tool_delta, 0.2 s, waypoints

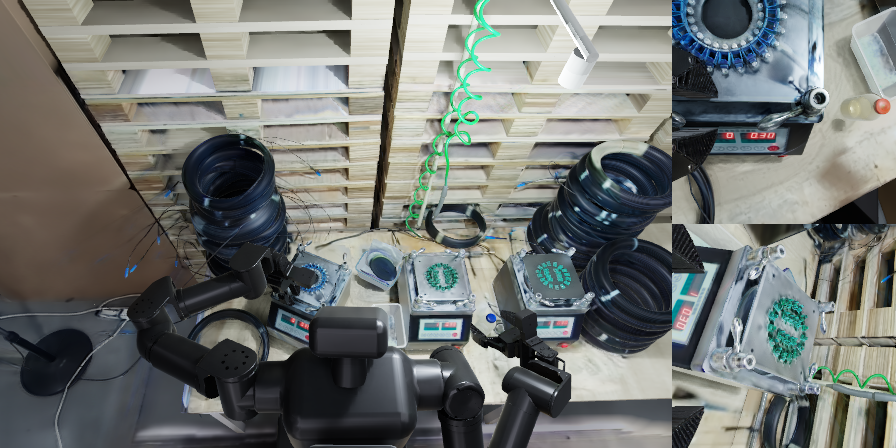R 462 1188 466, -32 58 75, 92 2 38, 105. L -142 1225 553, 19 98 -7, -40 2 -92, 27. Camera 1518, 0 82 57, 100 0 0

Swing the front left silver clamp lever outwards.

L489511516497500499499
